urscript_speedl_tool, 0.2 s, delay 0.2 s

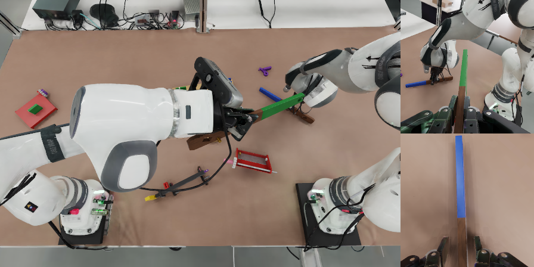R 436 911 498, -17 98 14, 64 0 76, 36. L 113 424 202, 81 54 25, 44 -27 -86, 10. Camera 934, -1 94 35, 100 1 0

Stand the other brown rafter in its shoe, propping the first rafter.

speedl(in_tool([0.000, 0.000, 0.000, 0.00, 0.00, 0.00]), a=5) # right
rq_move(148) # right
speedl(in_tool([0.000, 0.000, 0.000, 0.00, 0.00, 0.00]), a=5) # left
rq_move(254) # left
